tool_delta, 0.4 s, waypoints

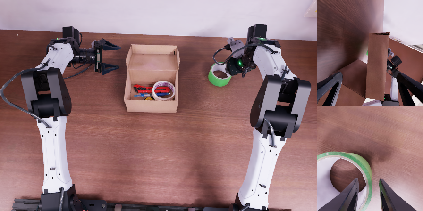R 291 756 544, -14 92 37, 95 2 31, 31. L -169 717 574, 93 30 19, 20 -88 44, 80. Camera 802, 0 89 45, 100 0 0

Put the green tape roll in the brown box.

R501499497498500500469 L500500500500500500501
